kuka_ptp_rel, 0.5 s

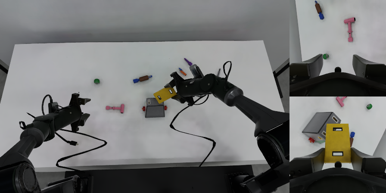R joints 17 107 -64 40 32 41, 358 -58 183, 27 51 -82, 66 52 54, 48. L joints 14 83 -28 -75 27 4, 296 286 170, 55 -32 -78, -79 11 -60, 58. Camera 20 38 954, 38 2 -93, -1 -100 -2

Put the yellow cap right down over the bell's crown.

R: PTP_REL {A1 -1.64, A2 4.74, A3 -3.54, A4 6.27, A5 7.77, A6 11.35}
R: GRIP(4.0)
L: GRIP(58.5)
